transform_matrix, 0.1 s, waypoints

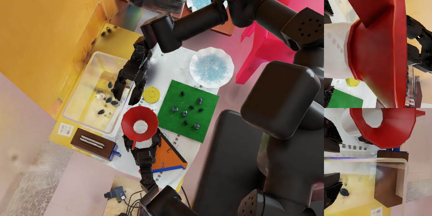R 522 -50 118, 12 65 -75, 99 -5 12, 34. L 441 6 40, 45 -87 -21, -89 -46 0, 71. Camera 252 300 1317, 10 -29 -95, -95 -32 0
right matrix: -0.043 0.991 0.125 0.522 0.762 -0.048 0.645 -0.050 0.646 0.123 -0.754 0.118; gripper: 0.034
left matrix: 0.094 -0.888 0.449 0.441 -0.188 -0.459 -0.868 0.006 0.978 -0.003 -0.210 0.040; gripper: 0.071

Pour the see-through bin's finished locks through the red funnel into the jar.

right matrix: -0.041 0.991 0.128 0.521 0.769 -0.050 0.637 -0.048 0.637 0.125 -0.760 0.106
left matrix: 0.099 -0.888 0.449 0.441 -0.185 -0.460 -0.868 0.006 0.978 0.003 -0.210 0.040; gripper: 0.029
